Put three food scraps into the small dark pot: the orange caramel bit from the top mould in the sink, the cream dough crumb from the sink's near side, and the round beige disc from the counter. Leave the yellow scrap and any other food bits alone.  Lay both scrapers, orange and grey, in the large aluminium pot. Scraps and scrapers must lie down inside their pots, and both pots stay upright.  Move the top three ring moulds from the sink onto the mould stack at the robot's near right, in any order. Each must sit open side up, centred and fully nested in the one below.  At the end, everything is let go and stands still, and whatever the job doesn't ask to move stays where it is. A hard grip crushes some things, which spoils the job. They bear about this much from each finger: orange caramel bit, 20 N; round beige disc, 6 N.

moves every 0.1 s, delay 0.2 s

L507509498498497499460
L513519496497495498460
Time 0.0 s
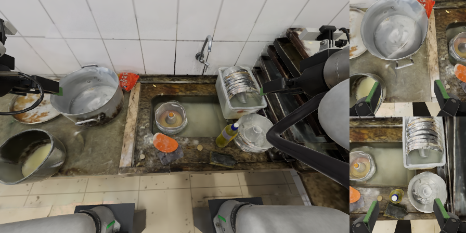C559 R583584326497587550600500505091e575543175 L414585319497587549600501504090e438542170

L519527495496493498460
L519527494496493498466
L519527493496493498477
L519526494496492498488
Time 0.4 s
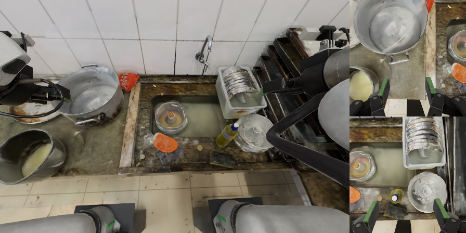C559 R583584326497587550600500505091e575543175 L419593317496590544599499512059e440543170

L519526494496492498500
L520527495496493498500
L520528495496493498500
L520528496496492498500
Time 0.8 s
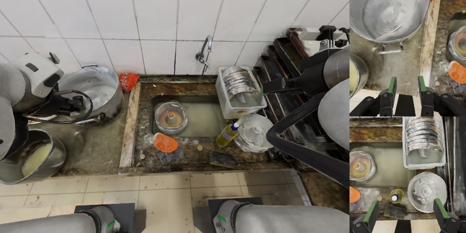C559 R583584326497587550600500505091e575543175 L427604314494592538597497523041e442543170

L520527495496492498500
L520527495496493497500
L520527495496493497500
L520528496495493498500
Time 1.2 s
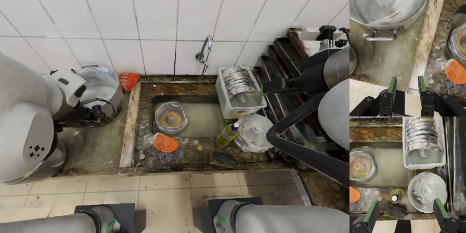C559 R583584326497587550600500505091e575543175 L435615311493595531594496534041e443540173

L520528496495493498500
L520527496496492498500
L520527495496492498500
L520528494496493498500
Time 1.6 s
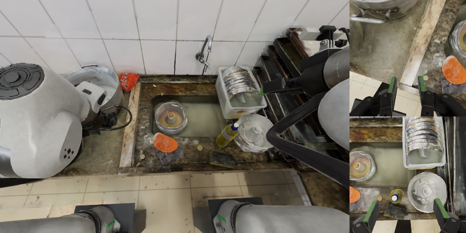C559 R583584326497587550600500505091e575543175 L443627309493597523590496544041e442535178

L521528495496493497500
L520528495496493497500
L520527495496493498500
L520527495496492498500e508485530
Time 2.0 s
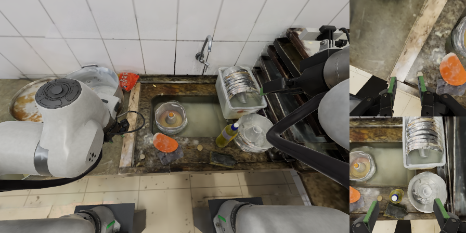C559 R583584326497587550600500505091e575543175 L451638306495599516584496554041e442529186

L521527495495492498500e509485532
L520527495495493498500
L519528497496493498500
L519529496497493498500
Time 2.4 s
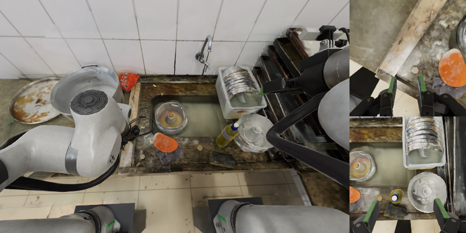C559 R583584326497587550600500505091e575543175 L459650303496600508577498563041e444523198

L517529496496493498500
L514526498496494497500
L509518500498496498500
L506515500
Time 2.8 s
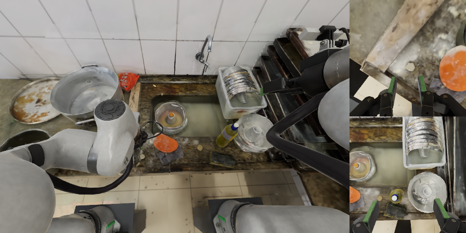C559 R583584326497587550600500505091e575543175 L467661301498600502571500571041e446518215

L504514499500499500500
L503515499
L502513500499499500500
L503508500
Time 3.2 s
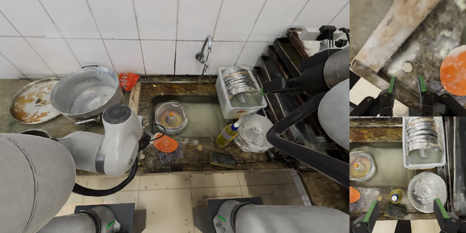C559 R583584326497587550600500505091e575543175 L469668300500600501569499573041e447517226

L502506501
L500507501
L500508500
L500508500
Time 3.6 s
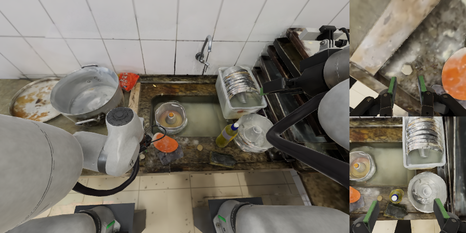C559 R583584326497587550600500505091e575543175 L470671300500600500568500573041e446517233

L500507500
L500504500
hold
hold
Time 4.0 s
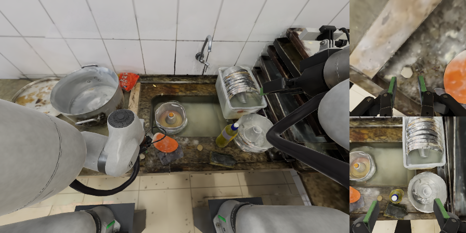C559 R583584326497587550600500505091e575543175 L470674300500600500568500573041e446517237

hold
L500503500
L499506500
L499507500
L499507501
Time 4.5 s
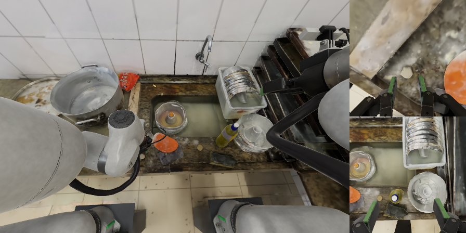C559 R583584326497587550600500505091e575543175 L470675300500600500568500573041e446517239

L500507501
L500506500
L500506500500499499500
L500506500
